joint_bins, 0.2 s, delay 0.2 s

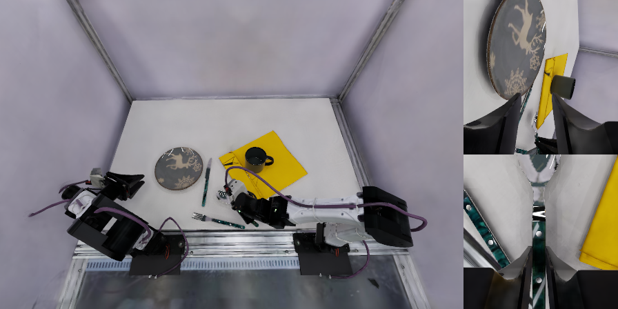R joints 74 80 39 -12 15 23, 113 -10 44, 40 49 -78, 74 -68 -5, 14. L joints 61 74 36 -40 66 -5, 221 380 117, 84 -37 -40, 31 -27 91, 33. Camera -110 14 855, 51 1 -86, -1 -100 -2

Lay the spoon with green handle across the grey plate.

126 146 146 128 133 139 0 128 128 128 128 128 128 91
